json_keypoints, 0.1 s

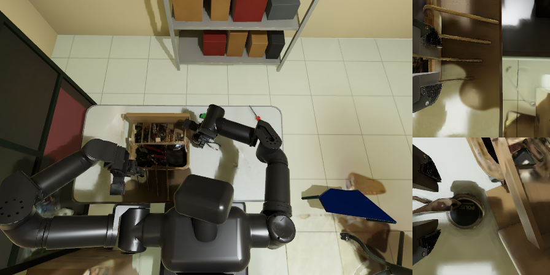R 442 15 57, 11 10 -99, 93 -36 6, 42. L 215 339 198, -9 -1 -100, -2 100 -1, 21. Camera 70 6 1223, 32 -1 -95, 1 -100 1
{"right": {"points": [428.7, 2.4, 175.3, 412.8, 25.8, 54.6, 470.3, 3.2, 58.5]}, "left": {"points": [225.6, 340.0, 317.2, 214.3, 359.5, 197.6, 215.0, 318.7, 197.8]}}

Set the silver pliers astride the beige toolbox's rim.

{"right": {"points": [427.7, 4.2, 163.6, 411.7, 27.5, 43.1, 468.1, 5.3, 46.6]}, "left": {"points": [225.7, 340.2, 317.2, 214.5, 360.1, 197.5, 215.2, 318.4, 197.8]}}
